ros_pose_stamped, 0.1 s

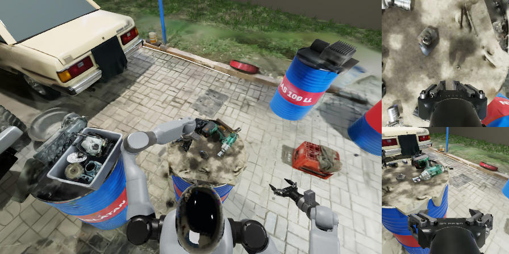R 302 -479 158, 77 27 -57, 35 -94 3, 102. L 545 67 56, 0 0 -100, -87 50 -1, 19. Camera -107 26 1173, 62 2 -79, 4 -100 1
right_pose: {position: {x: 0.3022, y: -0.4791, z: 0.1578}, orientation: {x: -0.872, y: -0.162, z: -0.456, w: 0.070}}
right_gripper: {position: 0.1018}
left_pose: {position: {x: 0.5455, y: 0.0670, z: 0.0564}, orientation: {x: -0.502, y: 0.865, z: -0.003, w: 0.001}}
left_gripper: {position: 0.0190}

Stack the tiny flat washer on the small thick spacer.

left_pose: {position: {x: 0.5448, y: 0.0832, z: 0.0527}, orientation: {x: -0.501, y: 0.866, z: -0.002, w: 0.001}}
left_gripper: {position: 0.0188}
